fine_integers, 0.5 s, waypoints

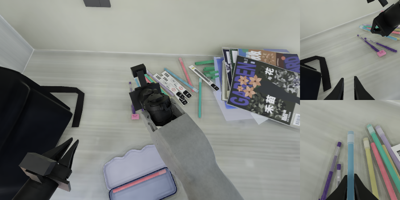R 569 91 49, 63 32 -71, 43 -90 -1, 9. L 349 241 159, 90 -20 -39, -29 -93 -21, 14. Camera 304 37 550, 41 3 -91, 6 -100 -1
56864,9064,4932,-26779,-6045,-11027,941,34908,24099,15865,-25503,5737,-17279,1405

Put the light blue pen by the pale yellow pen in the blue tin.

48078,8241,7318,-23449,-11734,-9704,0,34910,24101,15865,-25519,5745,-17248,1353
